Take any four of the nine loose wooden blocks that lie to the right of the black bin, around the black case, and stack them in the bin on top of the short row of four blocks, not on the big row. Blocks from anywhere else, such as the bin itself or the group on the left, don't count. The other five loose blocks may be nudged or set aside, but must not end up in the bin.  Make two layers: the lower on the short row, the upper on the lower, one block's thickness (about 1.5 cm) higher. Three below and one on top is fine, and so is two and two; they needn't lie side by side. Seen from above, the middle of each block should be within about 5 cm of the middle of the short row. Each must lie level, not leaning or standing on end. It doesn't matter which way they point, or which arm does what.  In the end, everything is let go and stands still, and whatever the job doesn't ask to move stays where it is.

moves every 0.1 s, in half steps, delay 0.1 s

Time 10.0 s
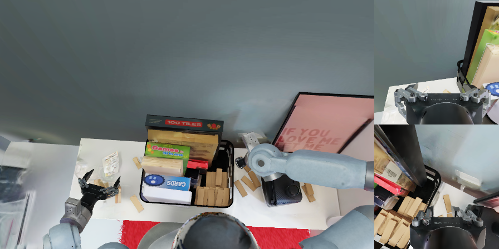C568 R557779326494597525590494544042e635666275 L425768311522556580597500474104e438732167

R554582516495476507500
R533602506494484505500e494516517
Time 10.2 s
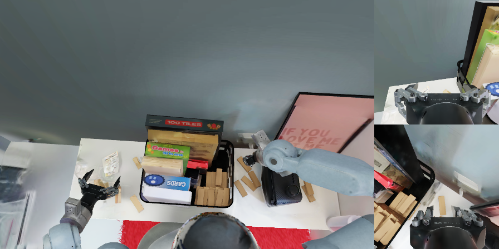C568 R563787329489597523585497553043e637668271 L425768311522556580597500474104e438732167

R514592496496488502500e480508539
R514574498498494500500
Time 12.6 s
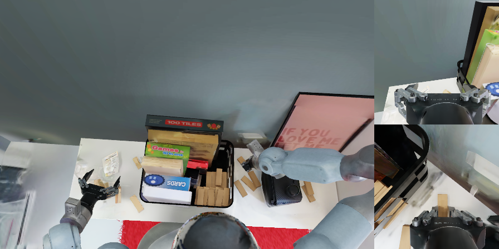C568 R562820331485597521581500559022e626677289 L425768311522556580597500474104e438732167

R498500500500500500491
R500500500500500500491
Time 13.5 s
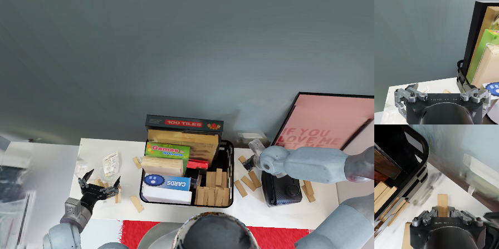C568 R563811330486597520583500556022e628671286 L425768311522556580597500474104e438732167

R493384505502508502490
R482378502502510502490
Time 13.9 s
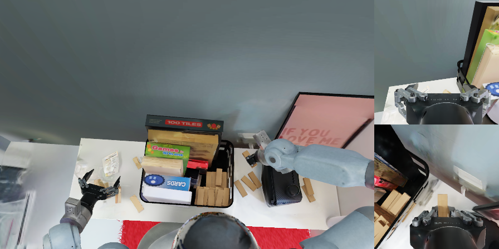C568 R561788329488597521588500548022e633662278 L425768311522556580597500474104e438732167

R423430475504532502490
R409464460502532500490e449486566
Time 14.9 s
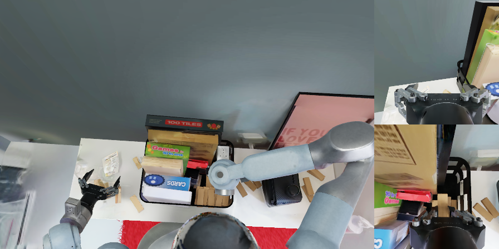C568 R526791315502597525600500492022e605677306 L425768311522556580597500474104e438732167

R490522501
R496510502e500518500
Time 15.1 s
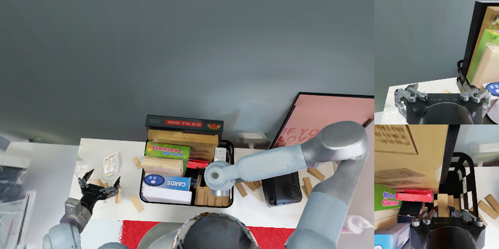C568 R525793315503597525600500490022e603680307 L425768311522556580597500474104e438732167

Re504514498
hold
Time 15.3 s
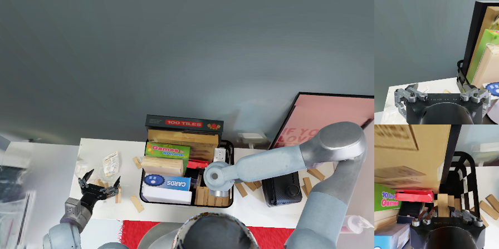C568 R525794315503597525600500490022e603682307 L425768311522556580597500474104e438732167

R498496504
R498498502
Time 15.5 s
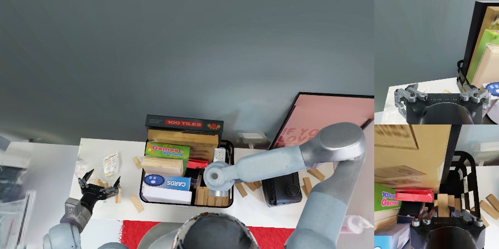C568 R525794315503597525600500490022e603682307 L425768311522556580597500474104e438732167

R500498502
hold
R498508502
R498520502
R498546500
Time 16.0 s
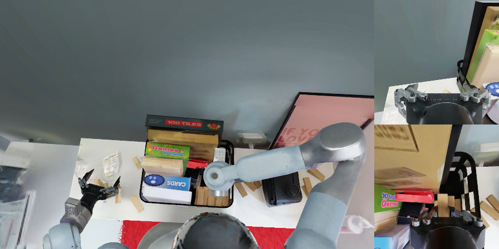C568 R524795316502597526600500490022e603683307 L425768311522556580597500474104e438732167

R500568496
R502572496e488554499
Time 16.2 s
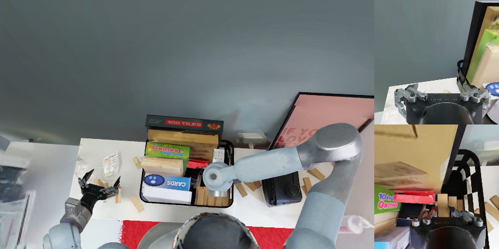C568 R524802316502597526600500490022e602687308 L425768311522556580597500474104e438732167

R502564498e491552495
R500550496
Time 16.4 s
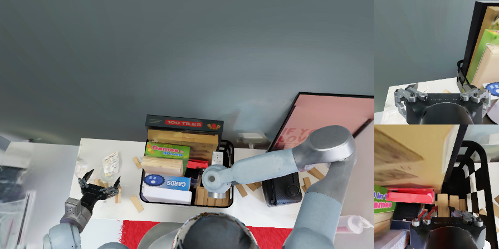C568 R524808316503597526600500490022e601692307 L425768311522556580597500474104e438732167

R498538498
R502530498
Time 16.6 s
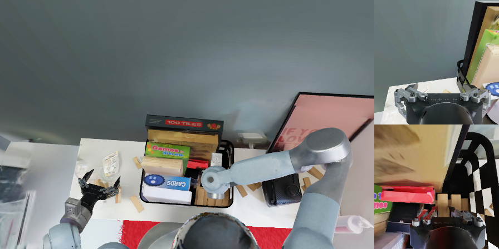C568 R524812316502597526600500490022e600695307 L425768311522556580597500474104e438732167

R504524498
R502514498500500500514
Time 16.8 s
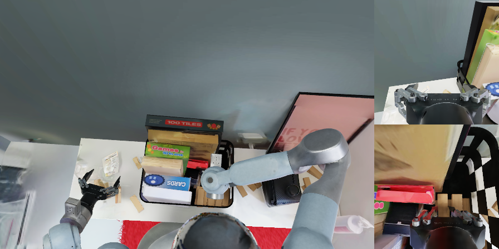C568 R524814316502597526600500490022e599696307 L425768311522556580597500474104e438732167

R502506498500500500511
R502502498500500500508
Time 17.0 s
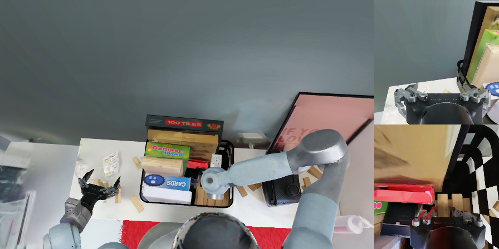C568 R524815316502597526600500490028e599696307 L425768311522556580597500474104e438732167

R502502498
R502504498
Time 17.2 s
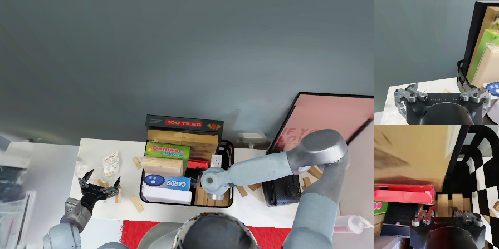C568 R524815316502597526600500490032e599696307 L425768311522556580597500474104e438732167

R500502498
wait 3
R500490500
R500478500
R498448500498496500500
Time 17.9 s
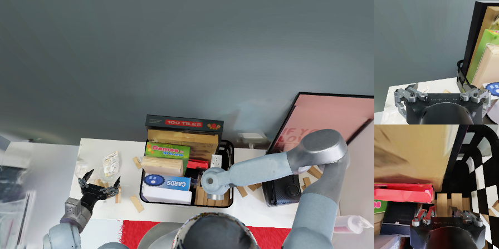C568 R524814315503597526600500490032e600695307 L425768311522556580597500474104e438732167

R496424502498494500500
R494400505500492502500
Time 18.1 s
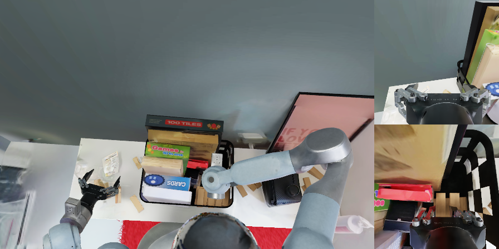C568 R525807315503597524600499492032e601691307 L425768311522556580597500474104e438732167

R496386500500492502500
R513384494500486502500e553442472
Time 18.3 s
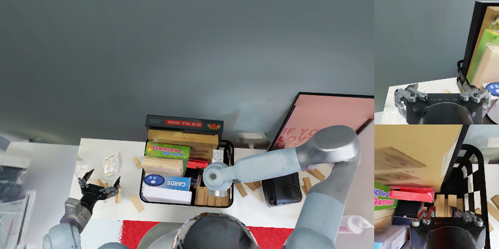C568 R525796315502597524600499494032e605684306 L425768311522556580597500474104e438732167

R529390487500478502500e571444454
R563428467496472500506
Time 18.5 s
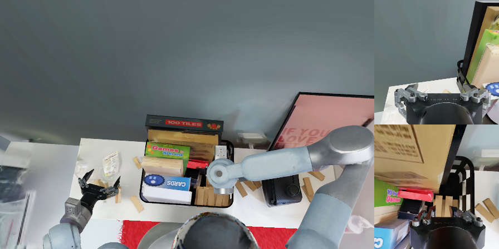C568 R527787314501597524600499500032e610680303 L425768311522556580597500474104e438732167

R584458456496466500506
R601486446496464498508
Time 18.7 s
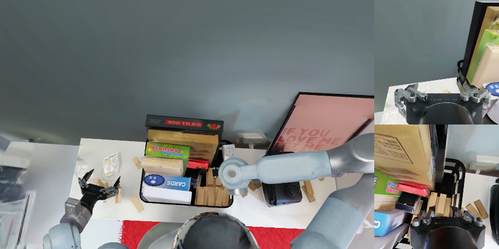C568 R537780310498598522599499515037e623674291 L425768311522556580597500474104e438732167

R600496444496464498505
R593528447494468499506
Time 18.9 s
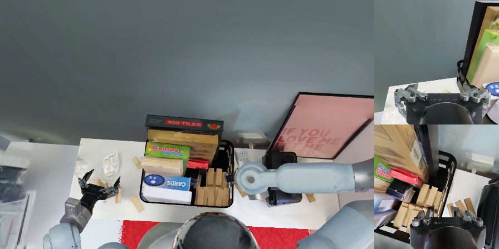C568 R548780305495598520596499529041e633672278 L425768311522556580597500474104e438732167

R581554452494468499500e561520380
R552578466492478499500
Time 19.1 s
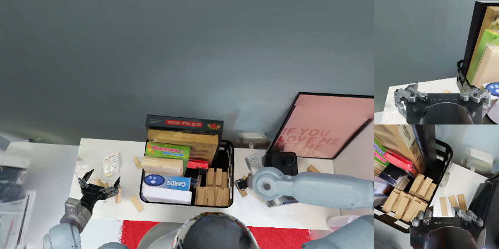C568 R556785301493598519591499542044e640673267 L425768311522556580597500474104e438732167

R526590481494488499500
R511580493496492498500
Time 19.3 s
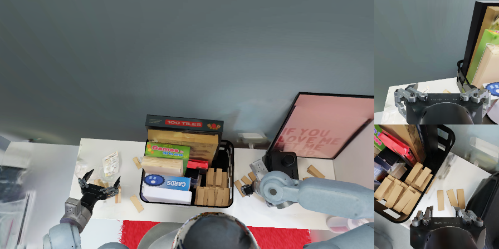C568 R559794300492598517588499547044e641676265 L425768311522556580597500474104e438732167

R507566491496494498500
R504542500
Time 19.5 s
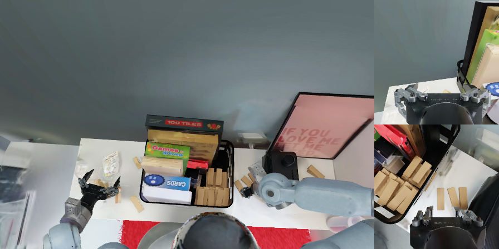C568 R559800299492598516587500549044e640678268 L425768311522556580597500474104e438732167

R504528498
R502512500e492492515
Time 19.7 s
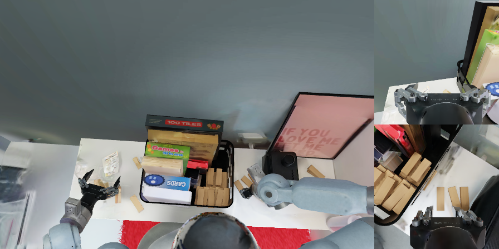C568 R559803299492599515587500549044e639679270 L425768311522556580597500474104e438732167

R502504498e495488511
hold
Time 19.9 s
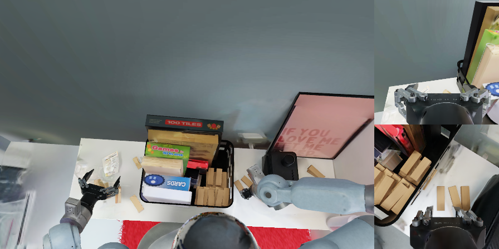C568 R559804299492599515587500549044e638678271 L425768311522556580597500474104e438732167

hold
hold
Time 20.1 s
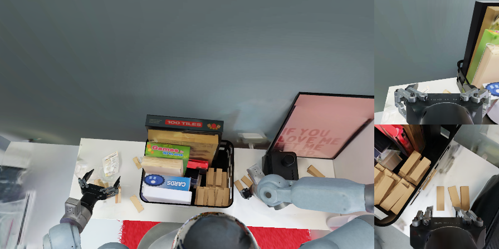C568 R560804299492599515587500549044e638678271 L425768311522556580597500474104e438732167

R498508502
R496518504
R494536505
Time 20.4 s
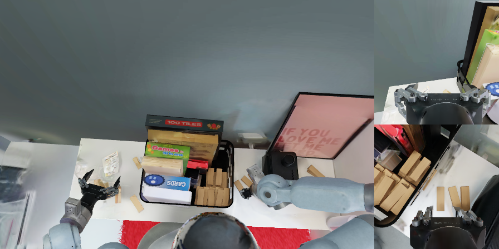C568 R559805299492599515587500549044e638679272 L425768311522556580597500474104e438732167

R493548507
R497546506
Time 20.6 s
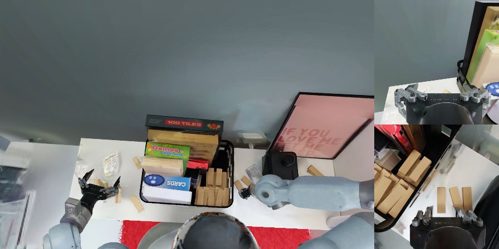C568 R558810299492599515587500549044e636681275 L425768311522556580597500474104e438732167

R499540506
R498534504
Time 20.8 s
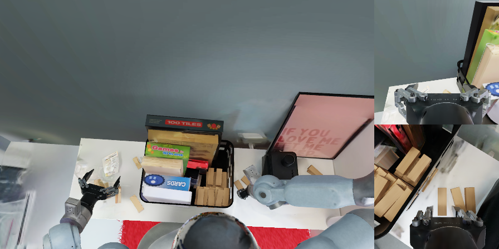C568 R558814300492599515587500549044e634683278 L425768311522556580597500474104e438732167

R500530502
R500522502
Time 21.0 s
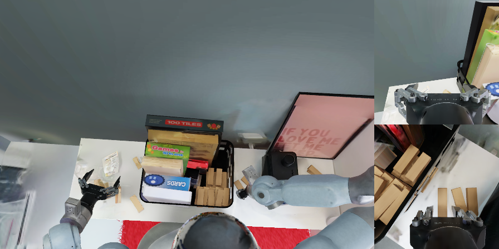C568 R558817300492599515587500549044e633685279 L425768311522556580597500474104e438732167

R502518502
R500510500500498500468
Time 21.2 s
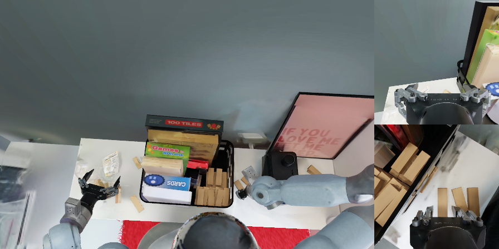C568 R558819300492599515587500549044e632686280 L425768311522556580597500474104e438732167

R500504500500498500468
R500502500500500500477
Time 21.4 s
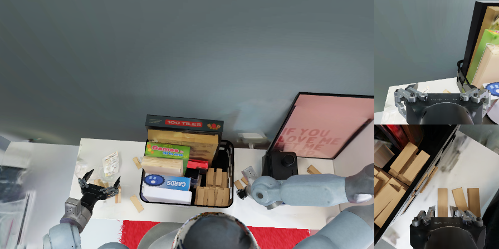C568 R557819300492599515587500549022e632686280 L425768311522556580597500474104e438732167

R502502500500500500491
R502502500500500500491
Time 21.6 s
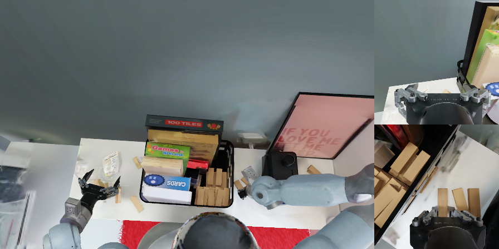C568 R557819300492599515587500549022e632686280 L425768311522556580597500474104e438732167

R502502498500500500491
R502488498
R502476500
R500440500500504500490
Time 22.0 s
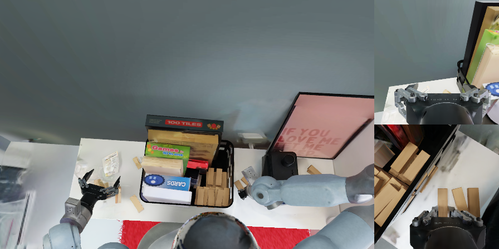C568 R558818300492599515587500549022e633685279 L425768311522556580597500474104e438732167

R498414500500506500490
R491388505502506502490
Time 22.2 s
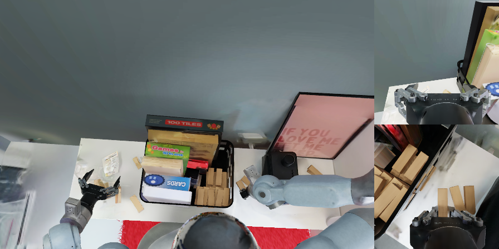C568 R559810299493599514588499547022e635681275 L425768311522556580597500474104e438732167

R491374507502506502490
R475370513504510504490
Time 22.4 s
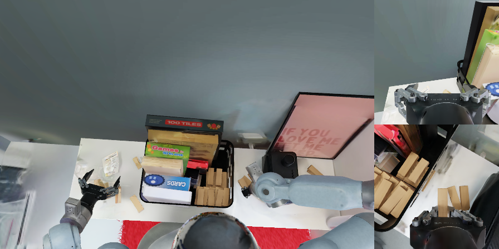C568 R559798299494599513590499544022e638676271 L425768311522556580597500474104e438732167

R464372518504514504490
R431406528504524502490
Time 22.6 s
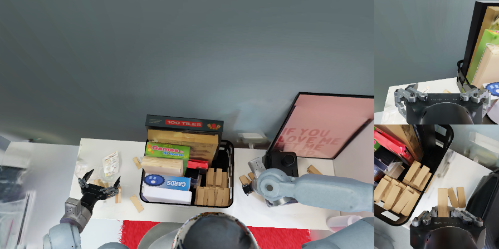C568 R556785300494599514592500538022e638672271 L425768311522556580597500474104e438732167

R404440541504534502490
R392476541502536500490e405514634
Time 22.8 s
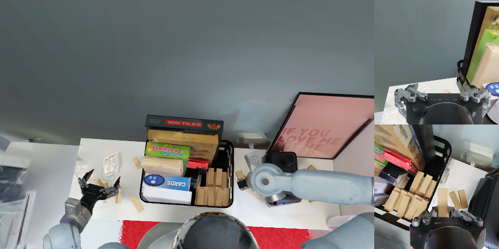C568 R546779303496599515597500525022e632670280 L425768311522556580597500474104e438732167

R394496544504538500490e395536623
R405530533502536502490
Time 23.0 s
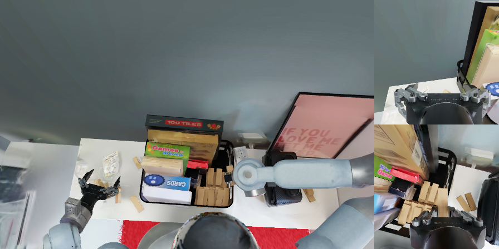C568 R535778307499599517599499511022e621673293 L425768311522556580597500474104e438732167

R423554531500534502490
R458566517498526500490
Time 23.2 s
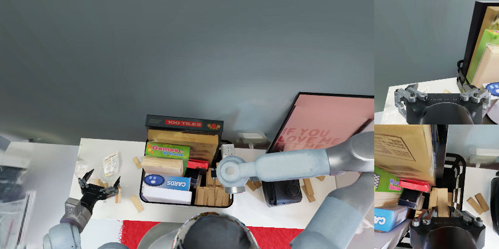C568 R527783310500599517600500498022e612678301 L425768311522556580597500474104e438732167

R481564510500516500490
R496548502500510498490e487546506
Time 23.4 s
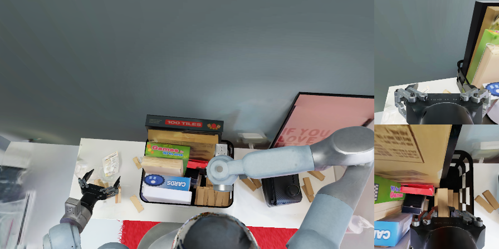C568 R524790312501598517600501492022e608683304 L425768311522556580597500474104e438732167

R500532498e496534498
R496512500
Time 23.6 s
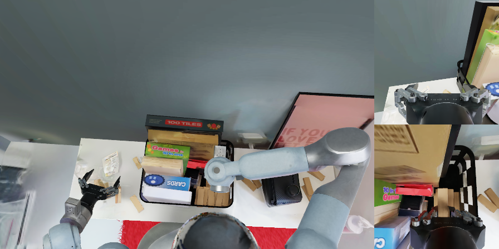C568 R525794311503599517600499490022e607686305 L425768311522556580597500474104e438732167

hold
R498498502
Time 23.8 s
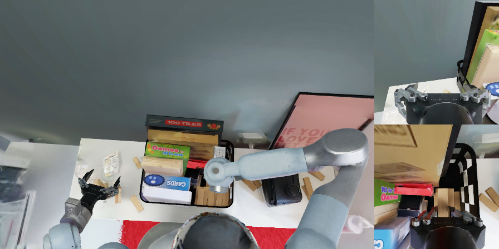C568 R525794311503599517600499490022e607687305 L425768311522556580597500474104e438732167

R498498502
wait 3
R498508502
R498516502
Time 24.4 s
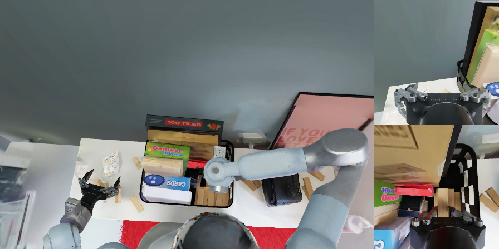C568 R524794312502598517600500490022e607687305 L425768311522556580597500474104e438732167

R498538500
R500558498
